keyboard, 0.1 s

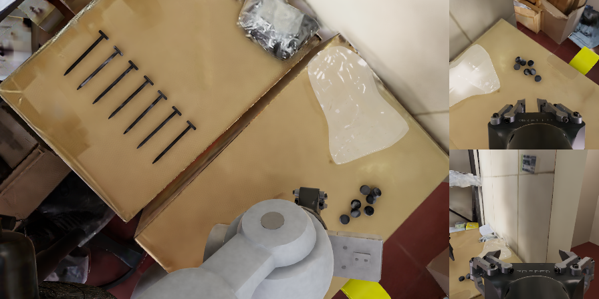R 482 524 -184, -25 25 93, 97 0 26, 102. L 219 637 -127, 45 89 -2, -6 0 -100, 22. Camera 729, 12 99 -6, 99 -12 0

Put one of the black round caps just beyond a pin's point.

L> d5 s3
